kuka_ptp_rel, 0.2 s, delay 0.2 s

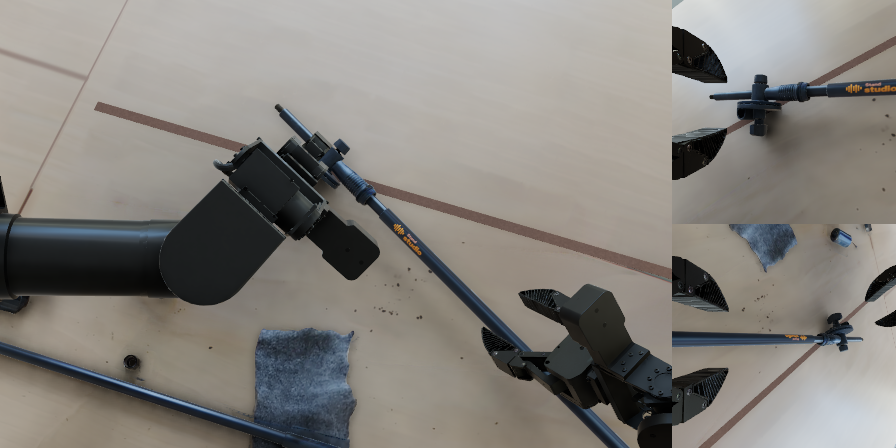R joints 15 -37 -2 -121 0 41 53, 386 -231 114, 39 56 -73, 82 -58 0, 61. L joints -60 29 -89 -102 -49 48 -72, 519 70 142, 48 5 -88, -75 53 -38, 49. Camera 178 -55 1007, 30 7 -95, 22 -98 0

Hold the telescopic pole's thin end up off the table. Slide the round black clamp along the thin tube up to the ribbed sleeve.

END
